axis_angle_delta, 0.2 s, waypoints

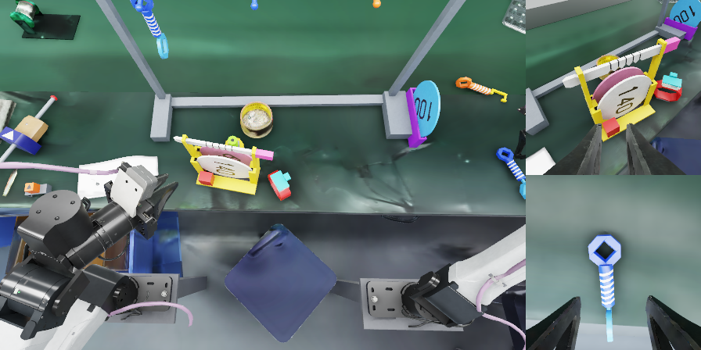R 323 -596 71, -8 -7 -99, 21 -98 5, 53. L 202 191 188, 71 -56 -43, -62 -78 -1, 20. Camera 55 3 715, 30 2 -95, 2 -100 -2

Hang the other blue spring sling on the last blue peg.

right position: -1.7 0.1 -1.1; rotation: 0.11 0.98 0.17 5.6; gripper: 5.4
left position: 0.0 0.0 0.0; rotation: 0.53 0.75 -0.39 0.1
